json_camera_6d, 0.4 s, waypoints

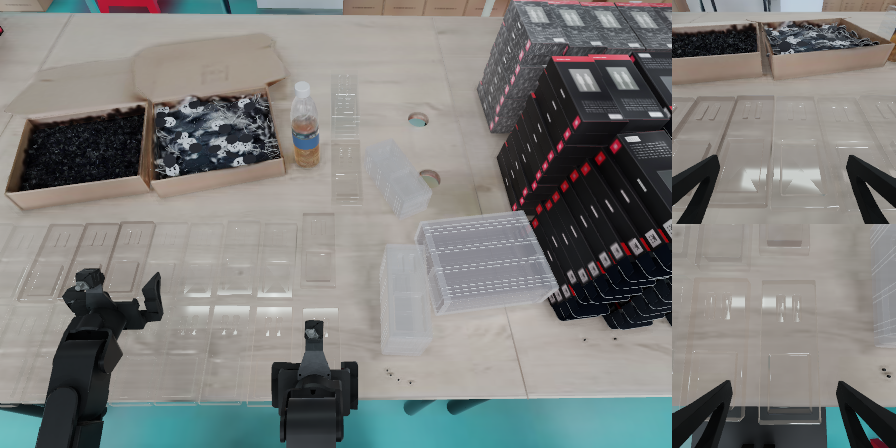R -33 239 653, -2 -3 100, 100 0 2, 81. L -381 102 732, -3 -60 80, 100 -1 4, 99. Camera 764, 2 -53 -85
{"right": {"position": [-0.033, 0.239, 0.653], "rotation": [-0.002, -1.000, -0.026, 1.000, -0.002, 0.021], "gripper": 0.081}, "left": {"position": [-0.381, 0.102, 0.732], "rotation": [0.015, -0.798, -0.602, 0.999, -0.009, 0.036], "gripper": 0.099}}

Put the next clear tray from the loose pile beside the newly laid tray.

{"right": {"position": [-0.029, 0.235, 0.649], "rotation": [-0.001, -0.999, -0.044, 1.000, -0.002, 0.015], "gripper": 0.083}, "left": {"position": [-0.383, 0.103, 0.733], "rotation": [0.015, -0.799, -0.602, 0.999, -0.009, 0.036], "gripper": 0.099}}
